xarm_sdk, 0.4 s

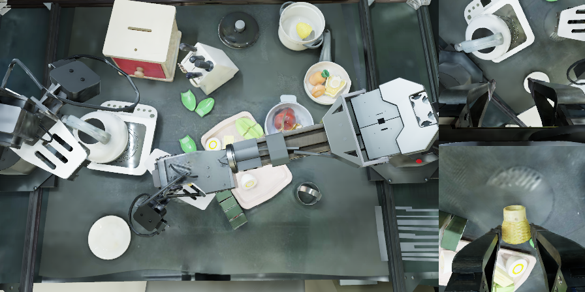R -83 58 50, 2 0 -100, 62 78 1, 31. L -52 236 243, -1 2 -100, -63 -78 -1, 42. Camera -141 -11 708, 20 -1 -98, -2 -100 1
right.set_servo_cartesian([-83.0, 58.4, 50.3, 179.3, 1.2, 141.5])
right.set_gripper_position(450)
left.set_servo_cartesian([-52.1, 236.4, 242.6, -179.5, 0.8, -39.0])
left.set_gripper_position(611)

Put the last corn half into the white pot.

right.set_servo_cartesian([-30.7, 20.2, 102.7, 178.7, 3.4, 142.0])
right.set_gripper_position(284)
left.set_servo_cartesian([-52.1, 236.4, 242.8, -179.5, 0.8, -39.0])
left.set_gripper_position(612)
